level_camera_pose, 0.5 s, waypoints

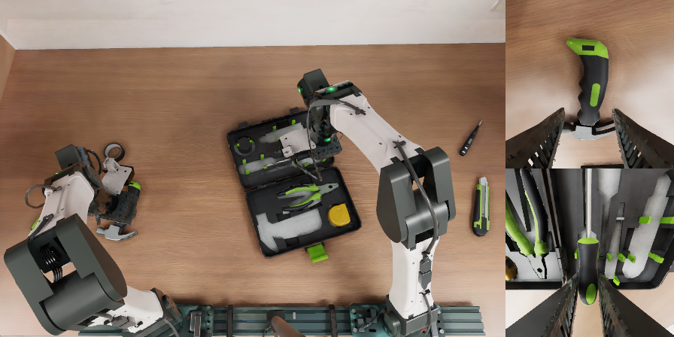R 143 827 362, -1 100 1, -28 -2 96, 27. L -347 846 212, -1 100 3, 98 2 -19, 65. Camera 886, -2 93 35, 100 2 0
R536707340499600501472498596027 L413712303499600503598502481065

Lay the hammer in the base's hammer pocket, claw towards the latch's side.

R535710340500600499472501596000 L413717303501600499598499481065
